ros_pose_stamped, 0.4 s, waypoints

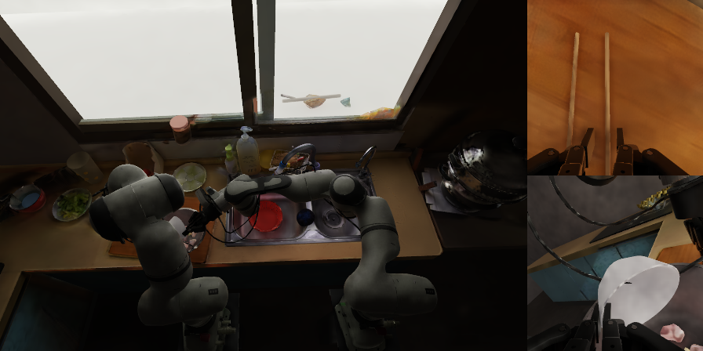R 300 391 141, -54 80 -25, 80 40 -46, 6. L 394 607 36, 0 1 -100, 34 -94 -1, 27. Camera -137 50 1235, 54 0 -84, -3 -100 -2
right_pose: {position: {x: 0.3004, y: 0.3907, z: 0.1412}, orientation: {x: -0.529, y: -0.586, z: -0.149, w: 0.596}}
right_gripper: {position: 0.0060}
left_pose: {position: {x: 0.3940, y: 0.6069, z: 0.0361}, orientation: {x: -0.985, y: -0.172, z: 0.002, w: 0.003}}
left_gripper: {position: 0.0273}

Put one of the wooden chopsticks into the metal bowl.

right_pose: {position: {x: 0.3004, y: 0.3907, z: 0.1411}, orientation: {x: -0.529, y: -0.586, z: -0.148, w: 0.596}}
right_gripper: {position: 0.0000}
left_pose: {position: {x: 0.3944, y: 0.6073, z: 0.0235}, orientation: {x: -0.985, y: -0.172, z: 0.002, w: 0.004}}
left_gripper: {position: 0.0277}
